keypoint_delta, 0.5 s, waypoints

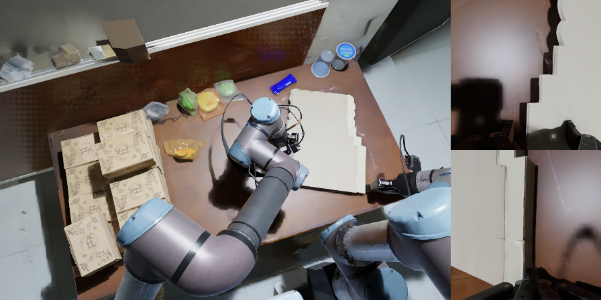R 493 1125 212, -57 82 7, 81 58 -10, 0. L 198 1125 365, 30 95 -3, 95 -30 -11, 64. Camera 1146, 0 95 30, 100 0 0

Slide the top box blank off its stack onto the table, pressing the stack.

R499491500501501500501501500 L492484501495503500503500499
